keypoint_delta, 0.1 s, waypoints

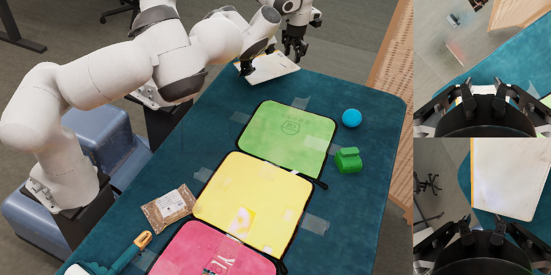R 117 827 1174, -24 87 42, 42 49 -77, 59. L 343 836 1256, 3 100 0, 46 -2 -89, 55. Camera 904, 0 72 69, 100 0 0

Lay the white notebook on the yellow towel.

R519481493511495513514501507 L475500478485500500489498492
